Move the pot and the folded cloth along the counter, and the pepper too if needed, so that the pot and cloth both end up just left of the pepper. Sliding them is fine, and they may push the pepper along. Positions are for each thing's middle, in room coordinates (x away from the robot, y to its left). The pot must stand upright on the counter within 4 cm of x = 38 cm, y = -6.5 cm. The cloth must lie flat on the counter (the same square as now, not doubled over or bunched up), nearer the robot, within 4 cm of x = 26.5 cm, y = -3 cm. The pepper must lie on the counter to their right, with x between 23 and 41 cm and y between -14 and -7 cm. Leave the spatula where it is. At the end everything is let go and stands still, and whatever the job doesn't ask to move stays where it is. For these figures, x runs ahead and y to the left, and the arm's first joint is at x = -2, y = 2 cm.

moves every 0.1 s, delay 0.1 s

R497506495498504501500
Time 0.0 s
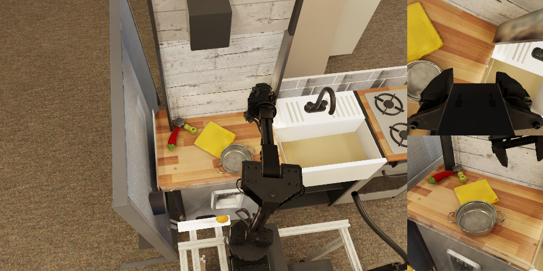C559 R541689376511595531416525452056

R496513490496507502500
R491519485494511504492
R489525480493514504492
R487527478492513504490
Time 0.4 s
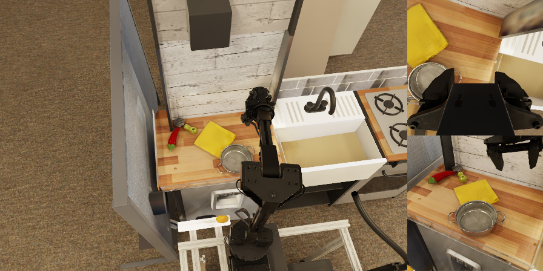C559 R537694372509597525407517466049

R487527478491513505494
R487526479492514505492
R487526479493514505494
R492518486495508503500
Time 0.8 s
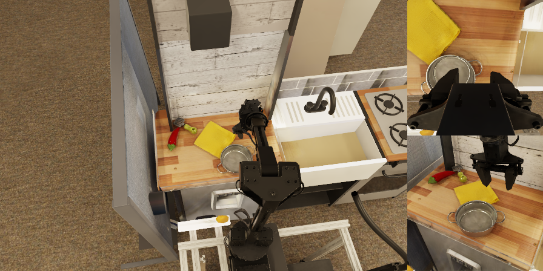C559 R532702364506599514402508484040

R493516488495506502494
R493516489496508503495
R493517487495508503500
R495514490496506502500
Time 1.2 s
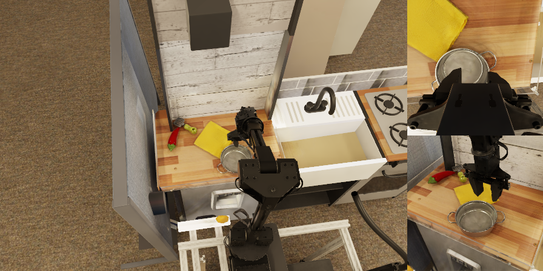C559 R529707361503600508400504494035

R496512492497505502495
R496510492498504502495
R497509492498504501500
R497509493498504501500
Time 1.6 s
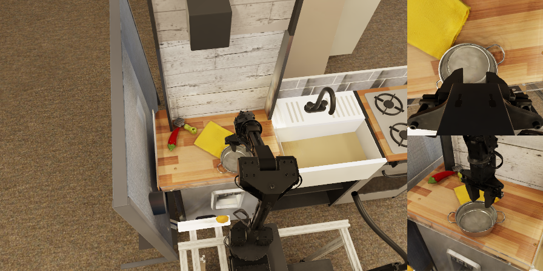C559 R527710358501600505400501500030

R497509493498504501500
R497509493497503501500
R498508494498502501500
R499506496
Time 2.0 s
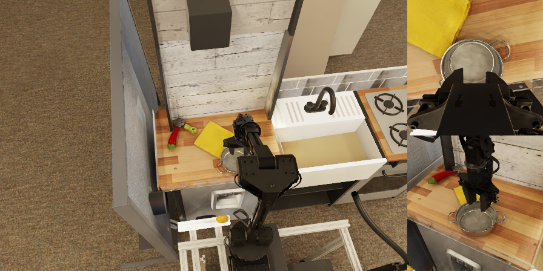C559 R526712357500600503400500504030

R500504497
R500503498
R500503498
R501503498
R500502498
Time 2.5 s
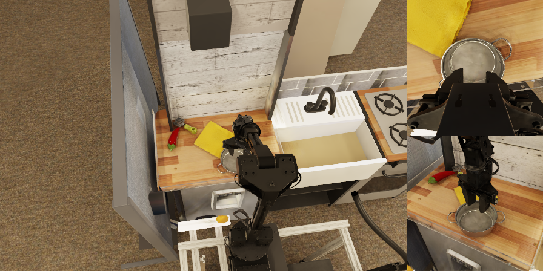C559 R526712357500600503400499505030

R500501498
R500501499
hold
hold
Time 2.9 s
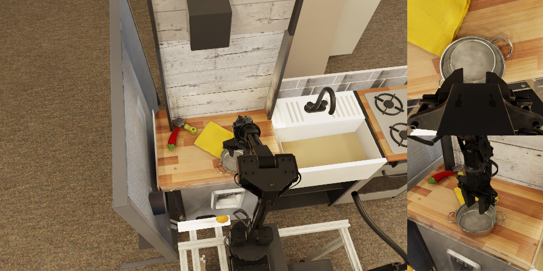C559 R526713356500600503400499505030

hold
R500511499
R500522498
R500525497
R500522497
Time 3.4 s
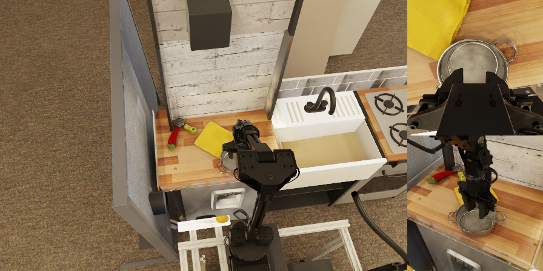C559 R526719356499600503400499505030

R504512506499500500509
R509505514499500499509
R514500522499500499517
R517499526499500500512
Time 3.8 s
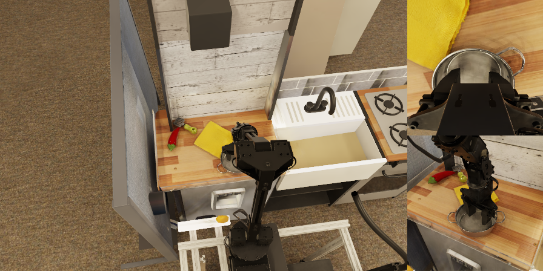C559 R527723360499600503400499505043

R520500527499500500512
R521500527500501499507
R523499527
R525499527
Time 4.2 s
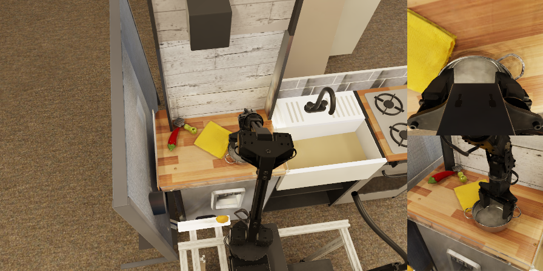C559 R533723371500600503400499505055

R524499528
R522500528
R515500518
R507500516
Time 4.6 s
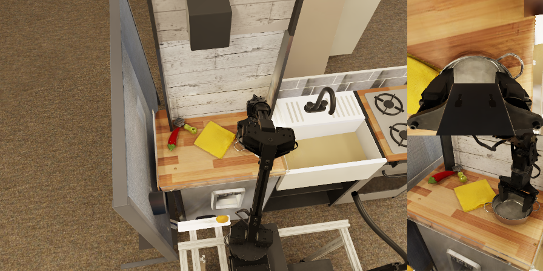C559 R539723381500600503400500505055

R501499517
R500499520
R500499511
R499499508
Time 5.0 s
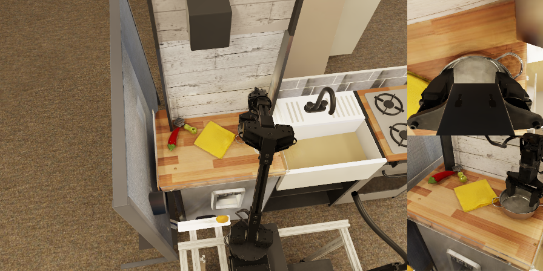C559 R540723387500600503400500505055

R496499508
R495499509
R495499508
R495499508
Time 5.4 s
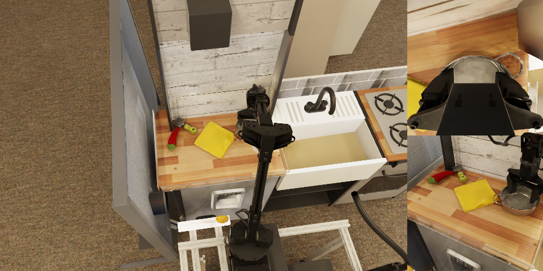C559 R539723389500600503400500506055

R496499507
R496499507
R497499505
R498499503
